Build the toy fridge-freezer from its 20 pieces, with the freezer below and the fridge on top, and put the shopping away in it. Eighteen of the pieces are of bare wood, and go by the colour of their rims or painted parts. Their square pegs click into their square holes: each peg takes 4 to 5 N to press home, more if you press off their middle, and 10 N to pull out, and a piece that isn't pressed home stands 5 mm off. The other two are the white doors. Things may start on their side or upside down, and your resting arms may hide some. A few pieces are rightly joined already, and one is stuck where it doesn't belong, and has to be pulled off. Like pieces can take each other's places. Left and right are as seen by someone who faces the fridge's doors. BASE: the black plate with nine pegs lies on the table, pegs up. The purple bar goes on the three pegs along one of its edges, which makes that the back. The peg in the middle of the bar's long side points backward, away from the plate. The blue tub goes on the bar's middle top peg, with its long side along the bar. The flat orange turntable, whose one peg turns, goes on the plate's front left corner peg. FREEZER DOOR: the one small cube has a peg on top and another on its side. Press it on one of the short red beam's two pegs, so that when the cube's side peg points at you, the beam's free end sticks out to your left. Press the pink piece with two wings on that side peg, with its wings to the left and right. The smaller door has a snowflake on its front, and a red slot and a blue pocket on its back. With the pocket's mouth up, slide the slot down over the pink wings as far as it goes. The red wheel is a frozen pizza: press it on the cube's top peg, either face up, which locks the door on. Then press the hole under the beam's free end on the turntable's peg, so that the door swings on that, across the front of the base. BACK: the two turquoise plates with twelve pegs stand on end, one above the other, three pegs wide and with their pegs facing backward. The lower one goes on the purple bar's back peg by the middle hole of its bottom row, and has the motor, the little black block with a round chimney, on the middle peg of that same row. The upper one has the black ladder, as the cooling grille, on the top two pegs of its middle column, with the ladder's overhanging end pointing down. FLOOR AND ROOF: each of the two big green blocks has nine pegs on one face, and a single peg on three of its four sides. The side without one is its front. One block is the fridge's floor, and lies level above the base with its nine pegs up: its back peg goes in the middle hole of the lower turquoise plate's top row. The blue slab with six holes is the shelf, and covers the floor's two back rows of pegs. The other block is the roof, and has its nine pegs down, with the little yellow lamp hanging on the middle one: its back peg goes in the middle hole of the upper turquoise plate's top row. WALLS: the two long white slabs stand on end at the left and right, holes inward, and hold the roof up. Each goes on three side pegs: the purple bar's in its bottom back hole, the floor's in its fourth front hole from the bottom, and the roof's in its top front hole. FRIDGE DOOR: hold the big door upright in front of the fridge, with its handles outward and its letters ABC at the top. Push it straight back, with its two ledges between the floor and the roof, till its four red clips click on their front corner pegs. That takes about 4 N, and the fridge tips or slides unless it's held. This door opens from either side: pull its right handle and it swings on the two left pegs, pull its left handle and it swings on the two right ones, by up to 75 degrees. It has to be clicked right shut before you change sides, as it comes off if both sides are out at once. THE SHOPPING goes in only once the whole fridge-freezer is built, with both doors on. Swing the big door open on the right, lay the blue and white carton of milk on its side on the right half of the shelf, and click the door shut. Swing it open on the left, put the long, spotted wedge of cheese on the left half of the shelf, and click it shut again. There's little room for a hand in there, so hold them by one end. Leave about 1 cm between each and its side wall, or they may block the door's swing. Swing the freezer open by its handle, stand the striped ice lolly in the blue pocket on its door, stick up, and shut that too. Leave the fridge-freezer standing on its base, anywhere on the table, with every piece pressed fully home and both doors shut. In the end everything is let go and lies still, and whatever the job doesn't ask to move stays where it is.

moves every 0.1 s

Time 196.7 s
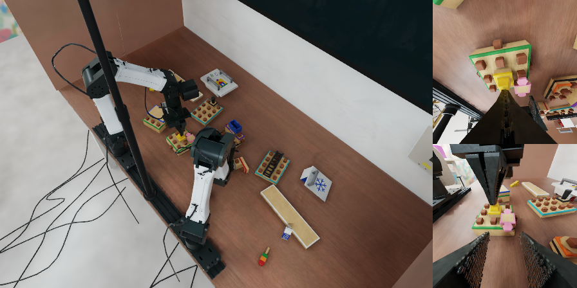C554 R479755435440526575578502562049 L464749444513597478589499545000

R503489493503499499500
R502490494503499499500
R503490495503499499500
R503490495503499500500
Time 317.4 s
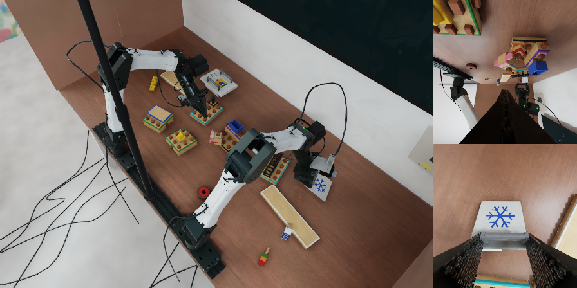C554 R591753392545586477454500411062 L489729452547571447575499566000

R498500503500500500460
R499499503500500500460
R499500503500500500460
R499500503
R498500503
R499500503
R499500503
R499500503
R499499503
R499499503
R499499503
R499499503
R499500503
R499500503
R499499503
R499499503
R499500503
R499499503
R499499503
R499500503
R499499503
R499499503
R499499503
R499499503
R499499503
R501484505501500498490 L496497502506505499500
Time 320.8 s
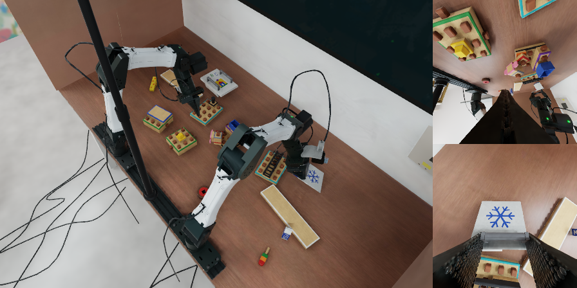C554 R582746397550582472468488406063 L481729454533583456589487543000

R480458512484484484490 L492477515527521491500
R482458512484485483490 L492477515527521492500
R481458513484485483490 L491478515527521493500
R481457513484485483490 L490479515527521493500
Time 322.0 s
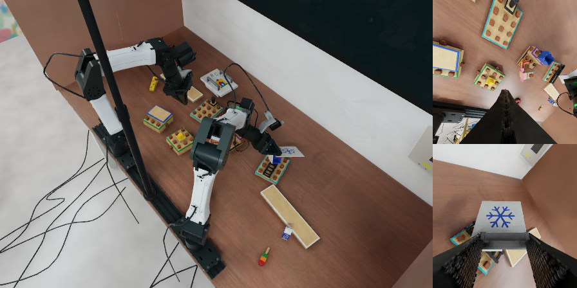C554 R557733414585547478510443419063 L469719461530595495592470474000

R477459513485485484490 L487484514525521497500
R477459513485485484490 L488484513525521497500
R485463507490490487490 L492487511519515498500
R486465505490491488490 L492487511518514498500
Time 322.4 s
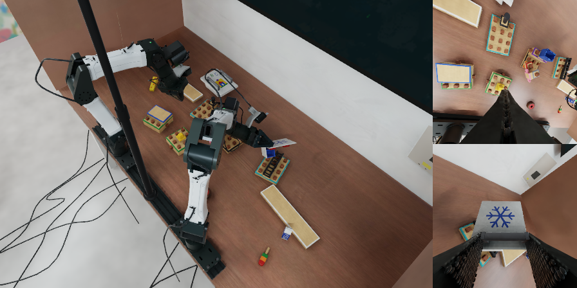C554 R550730419592537487518430430063 L466717463532594507585474455000

R486466506492492488490 L492488511518513498500
R486467505491492488490 L491487510517512498500
R488469504494494490490 L493487509514509498500
R490470502495495491490 L495488509513508498500
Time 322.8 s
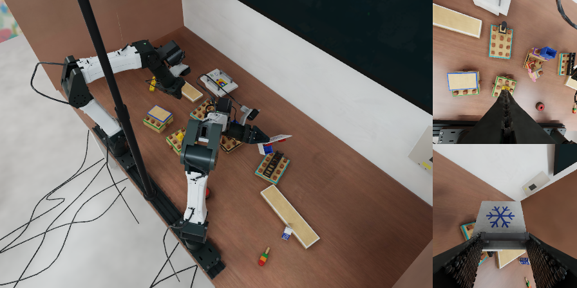C554 R547728422595530492519423439063 L464716464534593513580478444000

R491470501497496492490 L495490509512507498500
R490471502497496492490 L495489508512507498500
R490471502498496492490 L495488508512507498500
R491472502498497492490 L495488508511506498500
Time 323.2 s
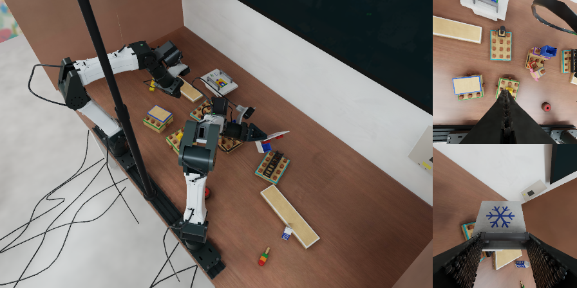C554 R544726424596526496520419445063 L463715465536592517576482437000

R491472501498497493490 L495489508511506498500
R492473500499498493490 L496490508510505498500
R494474499501499494490 L496490508509503498500
R496475497503500495490 L497491508507501498500
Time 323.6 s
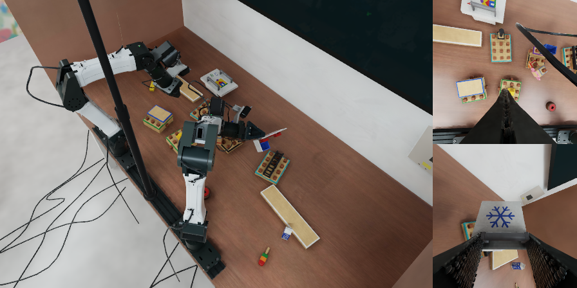C554 R542725425597524498520416450063 L462714465537591519572485433000

R497475497504501495490 L497491507506500498500
R497475497505501495490 L497492507506500498500
R498476498506501495490 L498491507506500498500
R497476498506501495490 L498491507506500498500
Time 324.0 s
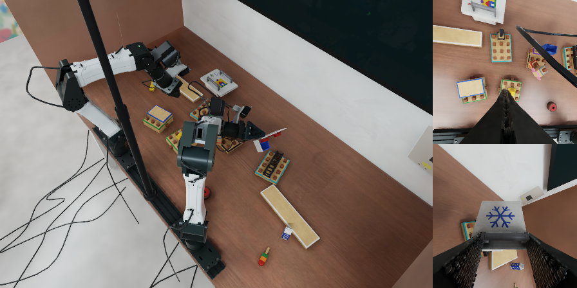C554 R542725425597524498520415451063 L462715465537591520572485432000

R497476497505501495490 L498491507505500498500
R497476497506501495490 L498491507505500498500
R497476497506501495490 L498491507505500498500
R497475498506501496490 L498491506505500498500
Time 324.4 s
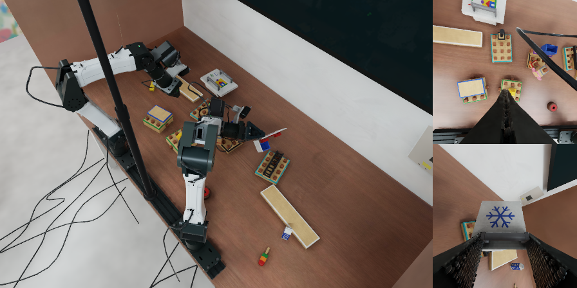C554 R542725425597524499520415451063 L462715466537591520572485432000

R497475498506501496490 L499491506505500498500
R497475498506502496490 L499491505505500498500
R497475498506501496490 L499492505504500498500
R498474500508501495490 L499492505504500498500
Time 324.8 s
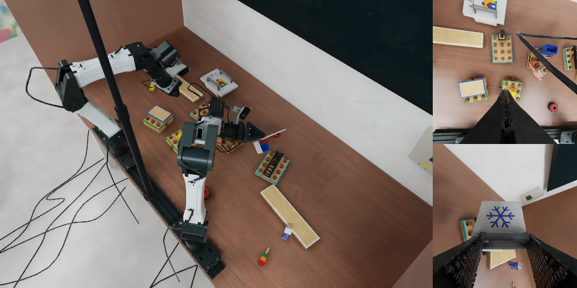C554 R542726424597524498520414453063 L462714466537591521572486432000

R498473501509501495490 L500492505504500498500
R498475499507501495490 L500492504504500498500
R497476498506502496490 L500492504504499498500
R497476497506502496490 L500492504504499498500
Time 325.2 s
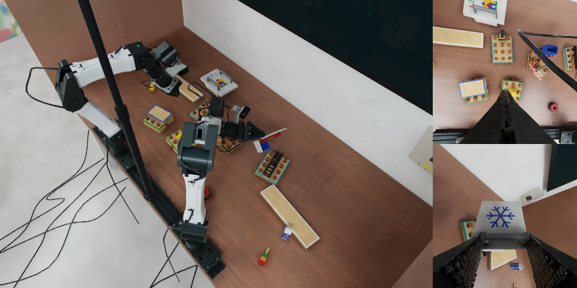C554 R542725424597524499520415452063 L461714466537591521572486432000

R498475499507502496490 L500492504504499498500
R498474501509501495490 L500492504504500498500
R498474501509501495490 L500492504504500497500
R498474500508501495490 L500494503503500498500
